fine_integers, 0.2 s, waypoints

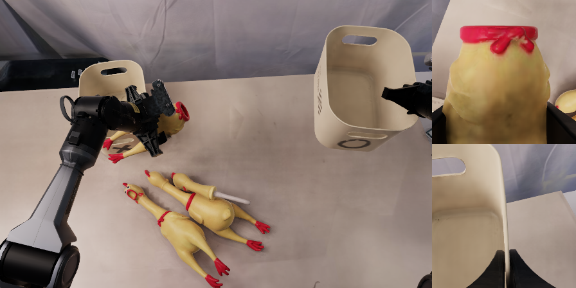R 448 -426 336, 75 -8 -66, -19 -98 -10, 3. L 470 106 219, 38 -34 -86, -90 -34 -27, 71. Camera 71 -3 905, 44 -3 -90, -6 -100 0
44755,-42579,33609,-28291,3306,-12969,283,47049,10646,21856,23967,-17795,8133,7062

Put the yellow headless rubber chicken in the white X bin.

44753,-42553,33597,-28231,3071,-12998,0,51412,12631,25174,25450,-14813,9849,2984
